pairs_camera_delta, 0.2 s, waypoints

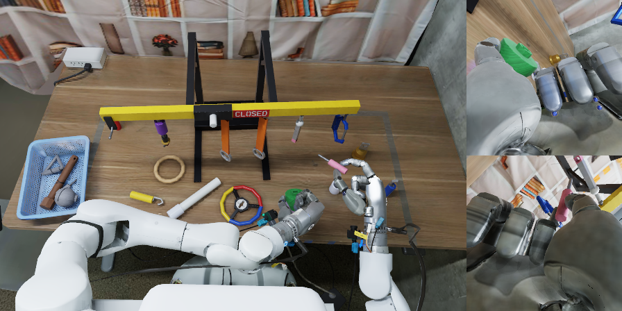R 271 32 873, -67 -56 48, -71 68 -20, 11, tips -50 -151 232, -51 -170 232, -27 -142 137, -6 -144 132, 16 -145 128. L 177 114 988, -13 -60 79, 98 -19 1, 55, tips -54 137 229, -55 207 229, -21 153 128, -1 156 123, 20 157 118. Camera 1015, 0 -50 -87

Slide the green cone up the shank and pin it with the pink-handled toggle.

R: position x=-6 y=+5 z=-9 rotation rx=+3.1 ry=+3.7 rz=-1.0 grip=-11 thumb thumb_x=+0 thumb_y=+1 thumb_z=+0 index index_x=+0 index_y=+0 index_z=+0 | L: position x=-8 y=-12 z=-12 rotation rx=-7.5 ry=+3.9 rz=-1.0 grip=-19 thumb thumb_x=+0 thumb_y=-1 thumb_z=+0 index index_x=+0 index_y=-1 index_z=+0 middle middle_x=+0 middle_y=+0 middle_z=+0 little little_x=+0 little_y=+0 little_z=+0
